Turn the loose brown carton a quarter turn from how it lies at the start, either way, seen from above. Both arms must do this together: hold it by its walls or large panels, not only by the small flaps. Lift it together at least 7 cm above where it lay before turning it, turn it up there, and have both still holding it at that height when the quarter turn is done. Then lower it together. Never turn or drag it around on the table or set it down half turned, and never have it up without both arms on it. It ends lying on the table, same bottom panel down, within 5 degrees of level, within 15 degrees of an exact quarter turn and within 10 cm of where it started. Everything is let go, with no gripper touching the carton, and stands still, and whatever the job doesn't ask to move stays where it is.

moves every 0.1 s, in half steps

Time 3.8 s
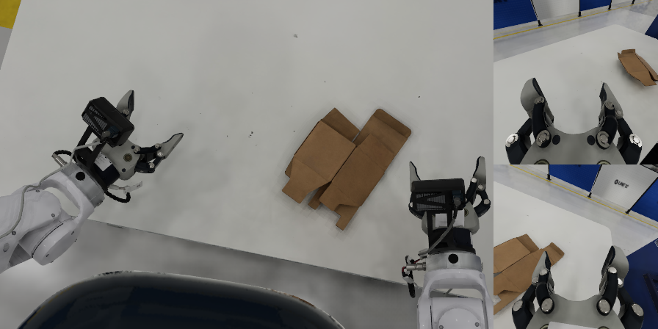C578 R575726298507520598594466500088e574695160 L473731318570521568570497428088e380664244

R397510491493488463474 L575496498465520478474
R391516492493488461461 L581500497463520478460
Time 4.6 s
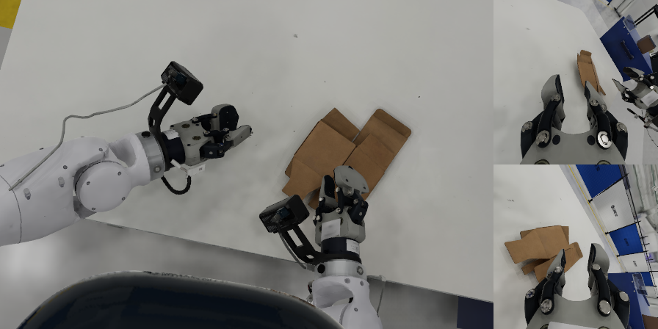C578 R536737295507526596557420518040e566700166 L505738315588532535547438437034e399671255

R399548495493488465500 L581544497460504493500
R411548494494488469500 L570546495462500495500
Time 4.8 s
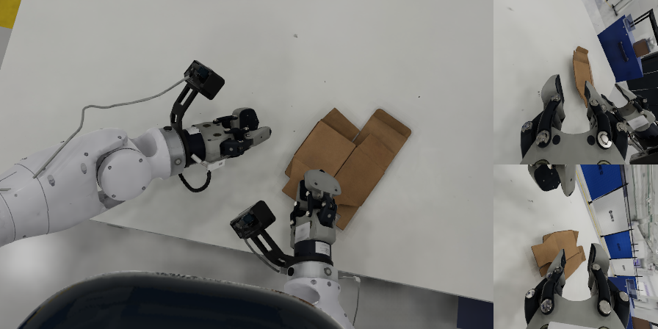C578 R526742294506528596546414522040e561702169 L513743314589534529545429446034e406674257

R424544496495490472500 L560544495467500496500
R438538497496492476500 L546538497473498497500
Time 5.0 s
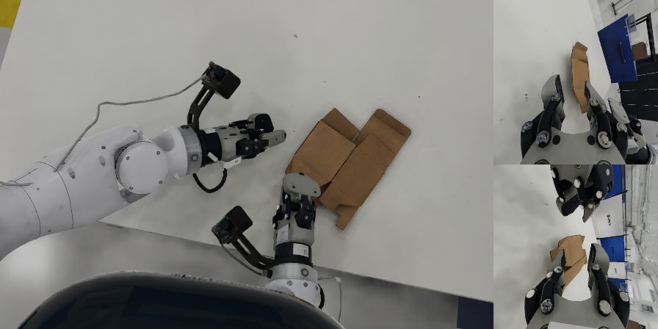C578 R520746294506529596537410525040e558703172 L519747314590536525544423454034e413676257

R447532498496494480500 L538534499479498498500
R463524499497496486500 L528526499485498499500
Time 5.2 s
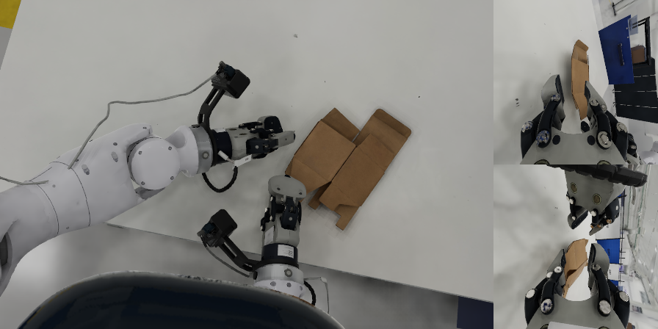C578 R515749293506529595530408526040e555703174 L523750314590537524544419460034e418678257

R471520499499496492500 L520522498490498500500
R486510501e505502517 L508512500494500501500
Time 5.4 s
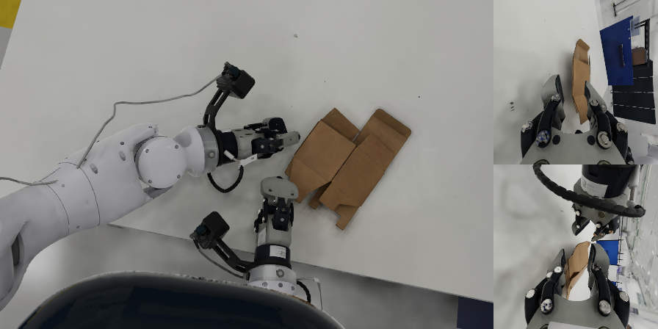C578 R513751293506530595528408527040e554704175 L524751314590538523544418463034e421679257

R494502501e509502515 L504506497
hold
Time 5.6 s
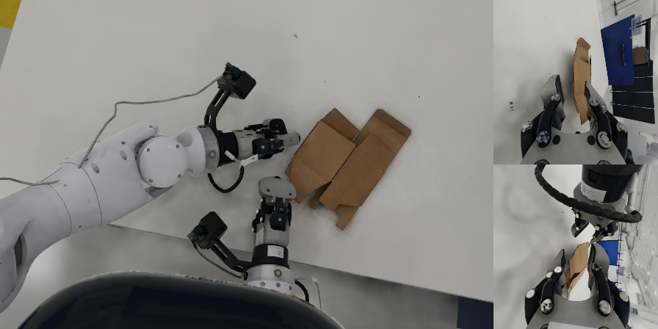C578 R512751293506530595528408527040e555704176 L524752314590538522544418463034e421679257

hold
hold
R502504500 L515506503
